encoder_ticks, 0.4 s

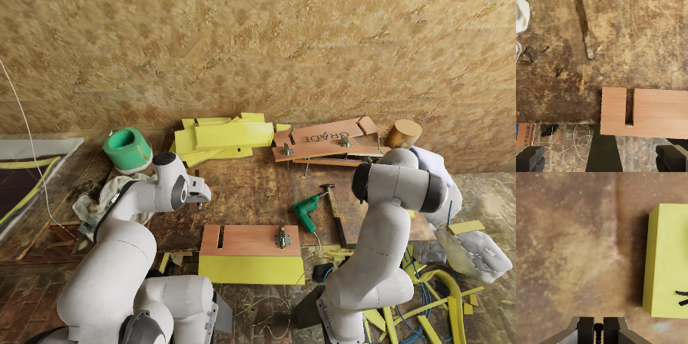R joints 2 25 -36 -131 27 150 -3, 425 -616 110, 0 -2 -100, -11 -99 2, 7. L joints 1 -39 -1 -158 0 119 45, 332 308 328, 2 1 -100, 0 -100 -1, 78. Camera -117 35 1091, 62 -2 -79, -4 -100 -1
2073,2331,1639,556,2353,3749,2009,7,2060,1601,2038,255,2051,3405,2563,78

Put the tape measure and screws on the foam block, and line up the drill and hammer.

1972,2409,1667,671,2388,3691,1930,4,2060,1601,2038,255,2051,3405,2563,78
